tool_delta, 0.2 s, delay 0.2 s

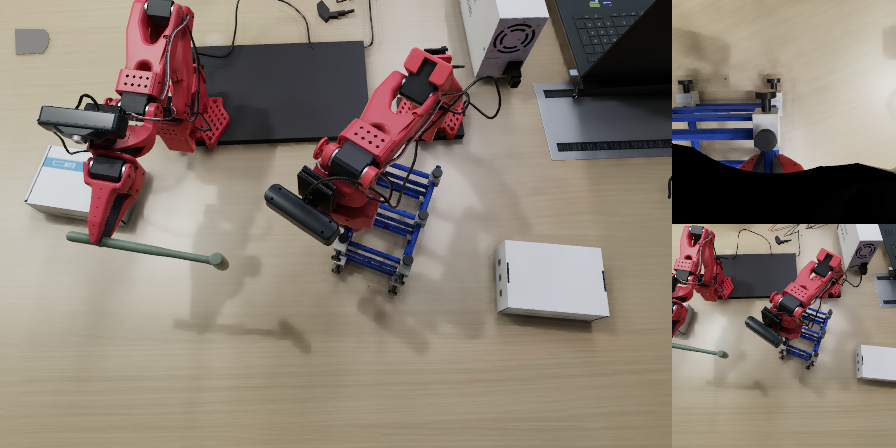R -262 449 159, -15 9 -98, -11 99 11, 11. L 6 530 201, 0 100 -1, -93 0 37, 6. Camera 616, 0 94 35, 100 0 0

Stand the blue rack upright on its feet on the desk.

R500500500500500500489 L501466497502497420494
